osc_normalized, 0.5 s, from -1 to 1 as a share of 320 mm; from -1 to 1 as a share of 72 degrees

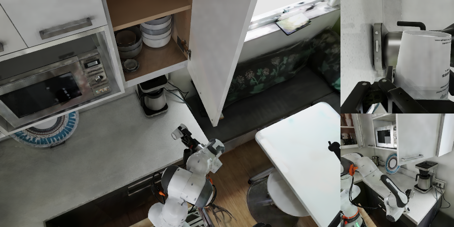R 492 -281 131, 97 25 -6, 7 -4 100, 69. Camera -164 77 1529, 48 -22 -85, -41 -91 0

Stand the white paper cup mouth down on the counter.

[-0.003, -0.010, -0.095, 0.539, 0.163, -0.040, -0.60]
